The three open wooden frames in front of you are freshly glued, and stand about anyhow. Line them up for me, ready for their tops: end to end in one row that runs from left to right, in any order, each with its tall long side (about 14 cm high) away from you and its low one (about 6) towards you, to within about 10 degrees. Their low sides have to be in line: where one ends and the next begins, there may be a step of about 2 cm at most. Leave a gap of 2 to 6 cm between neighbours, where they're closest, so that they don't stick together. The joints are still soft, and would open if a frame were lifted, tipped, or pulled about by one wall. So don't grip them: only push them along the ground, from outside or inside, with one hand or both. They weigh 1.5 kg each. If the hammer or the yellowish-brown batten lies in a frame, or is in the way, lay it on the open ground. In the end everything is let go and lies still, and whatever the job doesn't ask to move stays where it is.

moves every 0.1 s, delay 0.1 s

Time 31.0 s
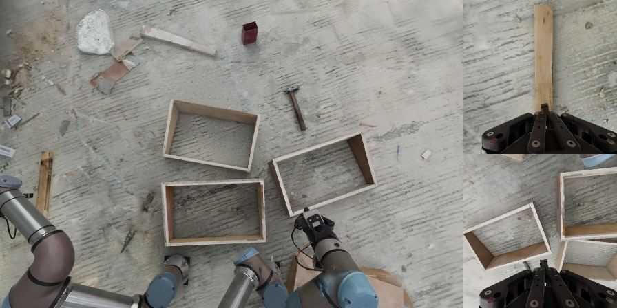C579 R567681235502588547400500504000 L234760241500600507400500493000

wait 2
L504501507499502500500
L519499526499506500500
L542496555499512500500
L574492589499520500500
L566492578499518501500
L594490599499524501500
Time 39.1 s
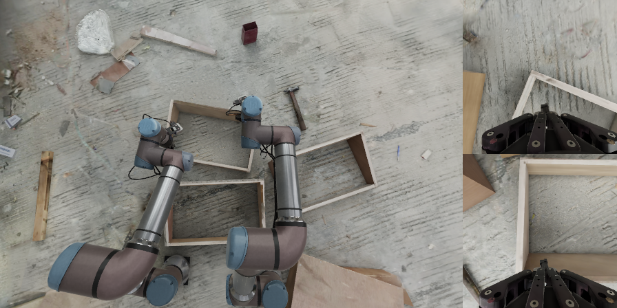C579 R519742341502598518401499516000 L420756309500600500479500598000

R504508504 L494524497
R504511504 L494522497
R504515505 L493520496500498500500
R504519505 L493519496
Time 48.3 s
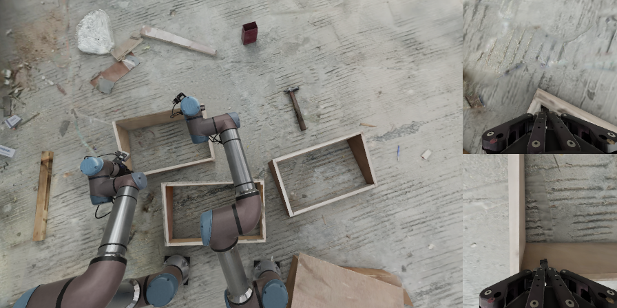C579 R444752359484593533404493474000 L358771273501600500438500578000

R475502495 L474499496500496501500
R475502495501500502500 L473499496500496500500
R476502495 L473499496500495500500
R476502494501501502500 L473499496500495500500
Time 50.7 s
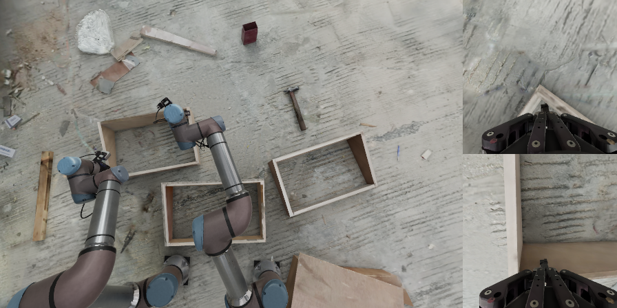C579 R425752352479591535403487477000 L337770273500600500429500570000

R500499496499500499500 L503499504
R500499496 L503499503
R500499497 L503499503
R499499497 L503499503
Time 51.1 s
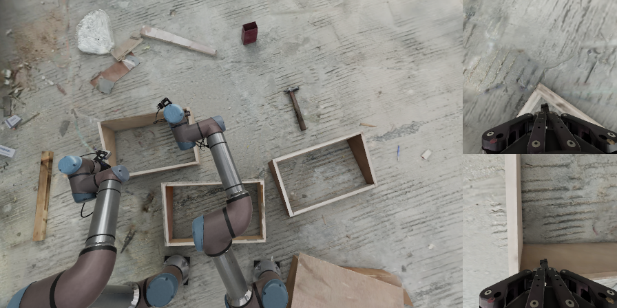C579 R425752352480592535403487477000 L338769274500600500430500571000

R499499497 L503499503500501500500
R499500497 L503499503
R499500496 L503499503
R499500496499500500500 L503499503
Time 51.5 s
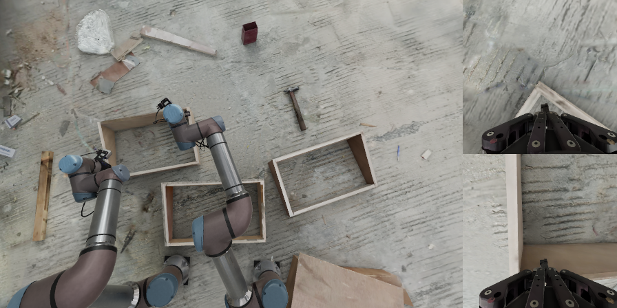C579 R425751351480592534403488477000 L339769275500600500430500571000

R499499497 L503499503
R500499498 L503500503
L503500502
L502500502
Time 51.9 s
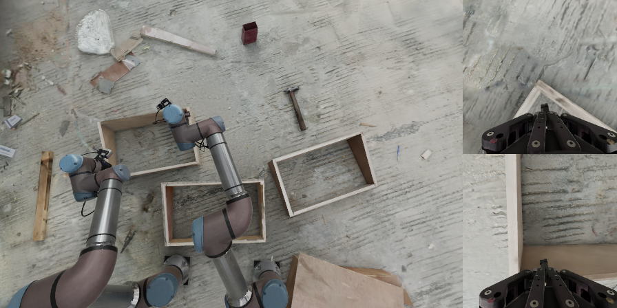C579 R425751351480592534403488478000 L339769276500600500430500572000

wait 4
R502502494499496498500 L499498505500498500500
R503504489499492497500 L499497511501495500500
R505505484499488496500 L498495516501492500500
R506506480499485496500 L497494519502490500500
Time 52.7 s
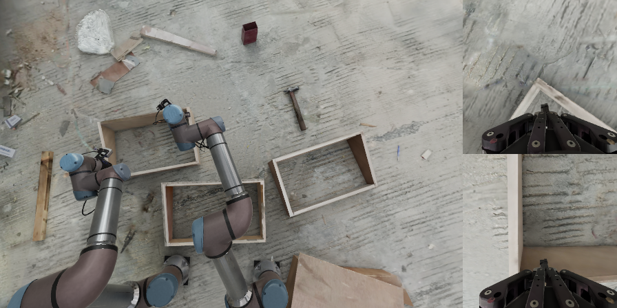C579 R425752349480593532404488475000 L340769277500600500429500571000

R507507479499484496500 L497493521502489500500
R507507478499484495500 L497493521502488499500
R508507478498484495500 L497493522502488499500
R507507478498484495500 L497493522502488499500
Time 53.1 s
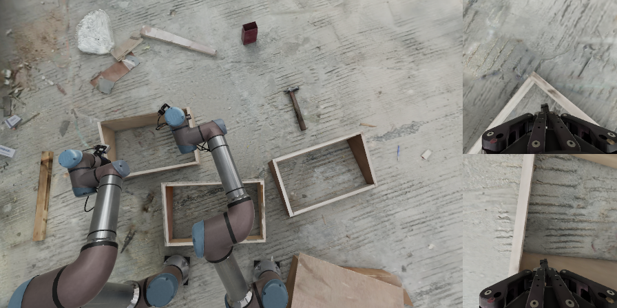C579 R426753345480593529407491465000 L339767281500600502424499565000

R508507478498483495500 L497493522502488499500
R508508478498483495500 L497493522502488500500
R508508478499483495500 L497493522502488500500
R508508478499483495500 L497493522502488500500
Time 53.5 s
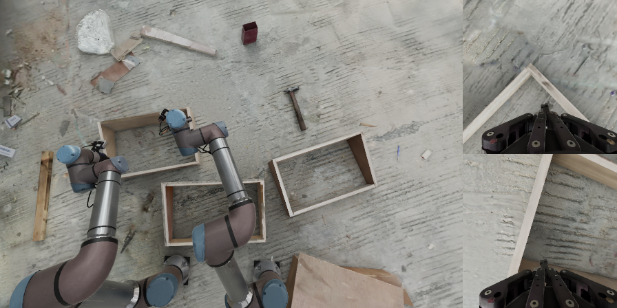C579 R428755339480595525413494451000 L338765287500600504417498556000

R508508477499483496500 L497493522502488499500
R508507478499484496500 L497493522503488499500
R508507478499484496500 L497493523503488499500
R508507478499484495500 L497493523503488499500
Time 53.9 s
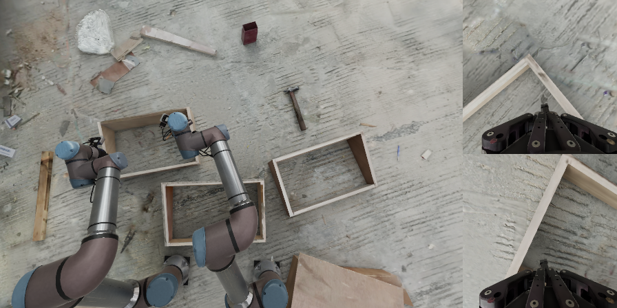C579 R430757333480596521421497439000 L337764292500600505412498547000

R508508478499483495500 L497493523502488499500
R507508478498483495500 L497493522502488499500
R507508477498483495500 L497493522502488500500
R507508477498483495500 L497493522502488500500
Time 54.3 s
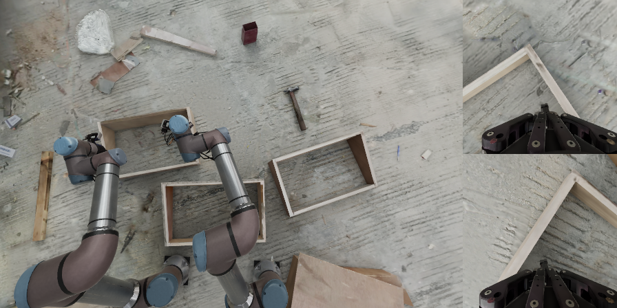C579 R432759328482597517430499429000 L336762298500600507408497538000

R507508477498483495500 L497494522502488500500
R506508477499483495500 L496494522502488500500
R506509477499483495500 L495494522502488499500
R505509477499483495500 L495495522502488499500
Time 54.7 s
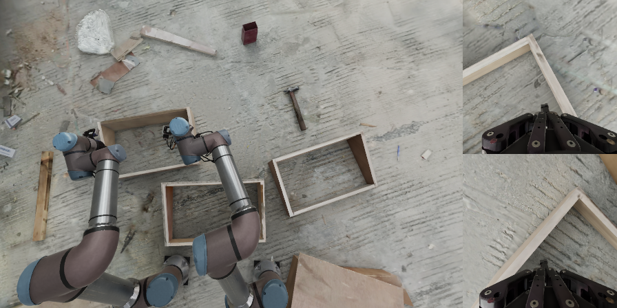C579 R433760322483598513440500420000 L336760303499600509404497529000

R505510477499483495500 L495495523502488499500
R505510477498483495500 L495495523502488499500
R505510477498482495500 L495495523502488500500
R505510477498482495500 L495495523503488500500
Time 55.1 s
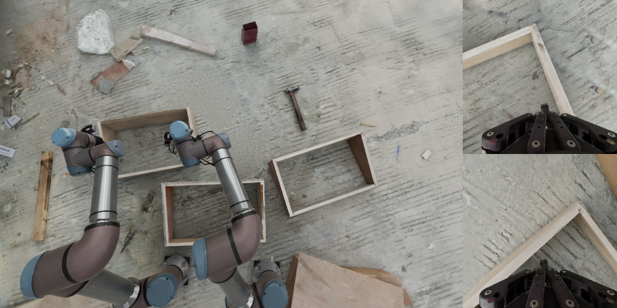C579 R435763317486598510452502412000 L334759309499599511402497519000

R505510477498482495500 L495495522503488500500
R505510477499482495500 L495495522503488500500
R505510477499483495500 L495494522502488500500
R506510477499483495500 L495494523502488499500
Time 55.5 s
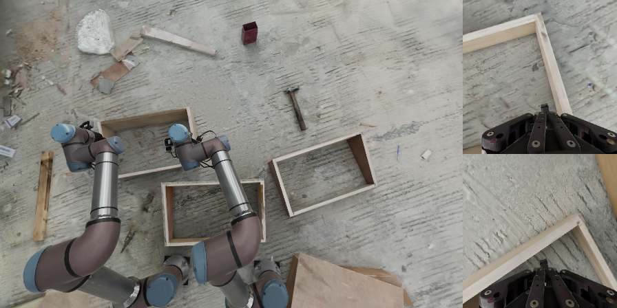C579 R436765311488599506466502406000 L333758314498599513400497509000

R506509478499483495500 L495495522502489499500
R505509478499483495500 L495495522502489499500
R505509478498483495500 L495495522502489499500
R505510477498483495500 L495495522502488500500
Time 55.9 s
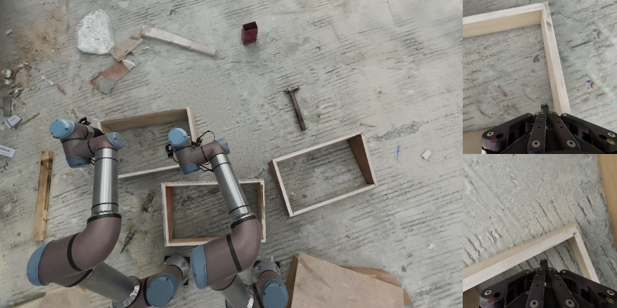C579 R437767306492600504479502402000 L332757319497599514400497499000

R505510477498482495500 L495495522502488500500
R505510477498482495500 L495495522502488500500
R505510478499482495500 L495495522502488500500
R507510478499484495500 L493496521502489500500
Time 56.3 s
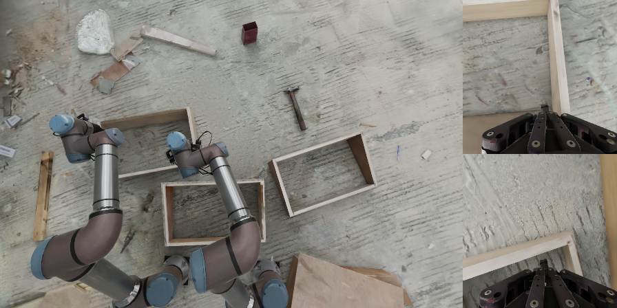C579 R438770300495600501494501400000 L331755325496599515401498489000

R508510479499485495500 L492498520502491500500
R512509482499490497500 L488500517502493500500
R516508485499494498500 L485503515501496501500
R518507487500497499500 L482504512
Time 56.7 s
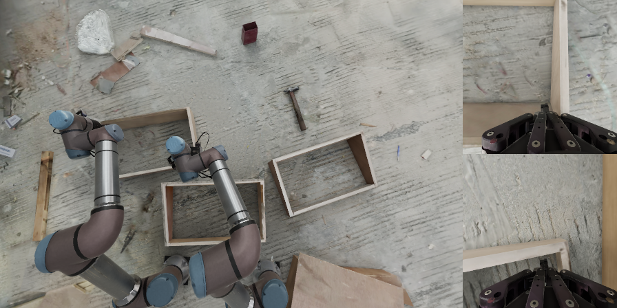C579 R440772295499600500506500400000 L329755330495598517402498481000

R511504490 L479502505
R502500493500499499500 L478500499
R494498494500498499500 L478497494500499500500
R488497496 L477497491500498500500
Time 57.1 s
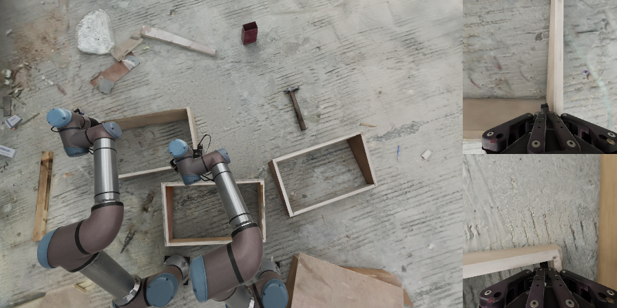C579 R443773293500600500507500400000 L325755332494598517402497480000

R483498495500497500500 L475497488
R482499496500497500500 L475498487
R481501496500497500500 L475499487500498501500
R480502496500497500500 L475499486
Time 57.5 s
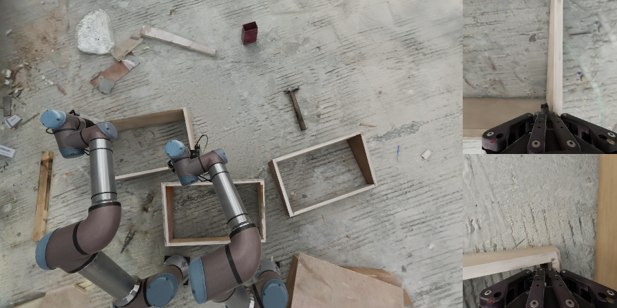C579 R440772292500600500509500400000 L320755330494598517402497478000

R480502496500497500500 L475499486500497501500
R480502496500497500500 L475499486
R480502496500497500500 L475499486
R480502496 L475499486
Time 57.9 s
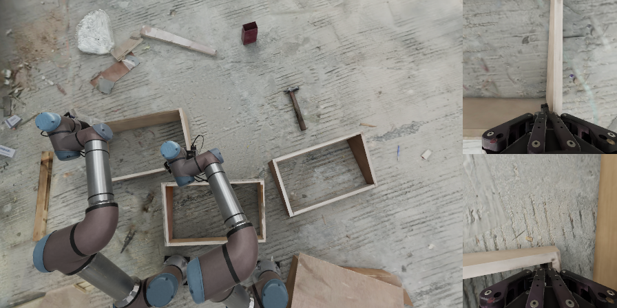C579 R435772291500600500512500401000 L315754327493598517403497477000

R480502496500497500500 L475499486500498500500
R480502496 L475499486500497500500
R480502496500497501500 L475499486
R480502496 L475499486
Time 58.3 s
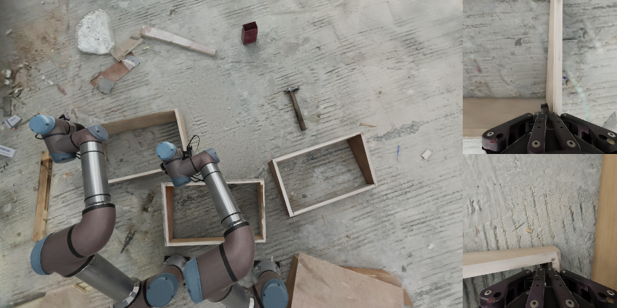C579 R431772290499600500514500401000 L310754324493598517403497475000

R480502497500497501500 L475499486500497501500
R480502497 L475499486
R480502497499497500500 L475499486
R480502497 L475500485500497501500
